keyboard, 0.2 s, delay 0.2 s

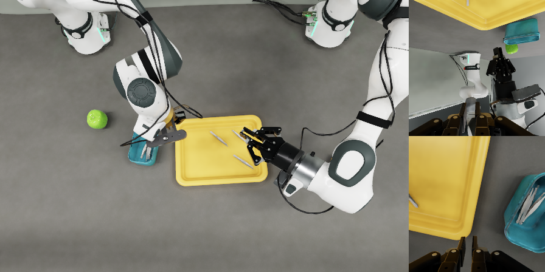R -158 934 382, 4 99 16, -96 8 -25, 14. L 89 798 298, -78 18 60, -61 0 -79, 16. Camera 1053, -4 94 34, 100 4 0

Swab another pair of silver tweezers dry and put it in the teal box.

R> d43 f29 w5 k2 q9 x1 L> x16
